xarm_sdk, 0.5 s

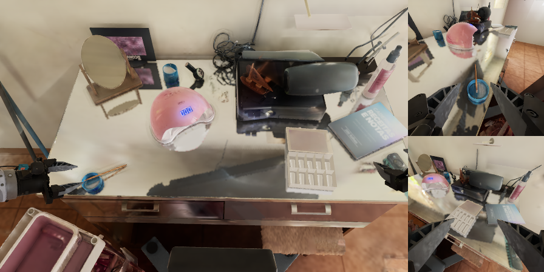R 355 -394 229, 74 30 -59, 39 -92 2, 82. L 374 420 64, 43 -72 -55, -86 -51 0, 58. Camera 13 5 860, 53 5 -84, 3 -100 -4
right.set_servo_cartesian([355.2, -394.4, 228.7, 177.9, -53.5, 24.9])
right.set_gripper_position(846)
left.set_servo_cartesian([374.2, 419.6, 63.5, 179.5, -57.0, -58.7])
left.set_gripper_position(601)

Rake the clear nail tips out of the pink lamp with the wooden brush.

left.set_servo_cartesian([380.1, 401.7, 29.0, 179.9, -57.2, -57.4])
left.set_gripper_position(186)
